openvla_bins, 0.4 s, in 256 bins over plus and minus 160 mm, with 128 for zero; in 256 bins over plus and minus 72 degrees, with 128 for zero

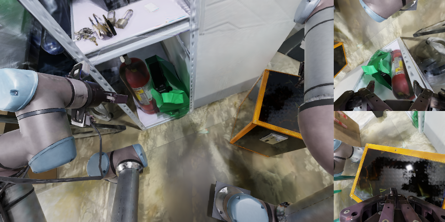R 560 -109 609, -8 75 66, 16 -64 75, 0. L -192 -57 547, 26 -7 96, -95 -21 25, 88. Camera 1048, -14 -42 -90

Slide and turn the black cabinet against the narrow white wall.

186 139 124 124 154 175 0 128 128 128 128 128 128 255
